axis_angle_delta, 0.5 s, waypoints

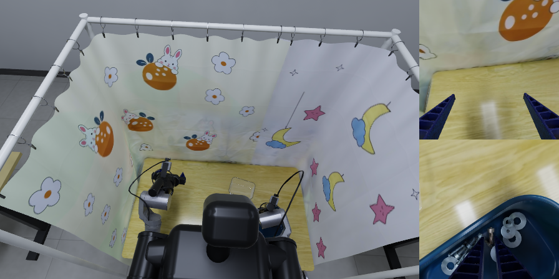R 299 -301 37, 40 -15 -90, -36 -93 -1, 17. L 437 226 241, 81 -11 -58, -13 -99 1, 103. Camera -122 40 1386, 56 0 -83, 4 -100 3

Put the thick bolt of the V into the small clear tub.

right position: 0.5 -0.5 -1.9; rotation: -0.62 0.73 0.30 0.3; gripper: 1.6
